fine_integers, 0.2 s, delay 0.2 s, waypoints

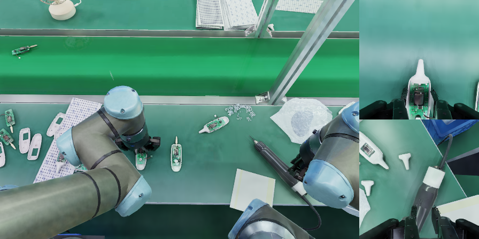R 265 -331 86, 0 0 -100, -84 54 0, 25. L 332 129 25, 0 0 -100, 0 -100 0, 35. Camera 73 2 770, 45 0 -89, 1 -100 0
26513,-33146,8567,15120,-27503,-21,2550,33156,12940,2485,31415,66,8,3470

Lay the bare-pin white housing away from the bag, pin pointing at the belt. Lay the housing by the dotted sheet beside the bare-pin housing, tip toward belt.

25715,-40313,6270,17843,-25811,10,2540,33053,12939,1722,31413,148,-33,5012
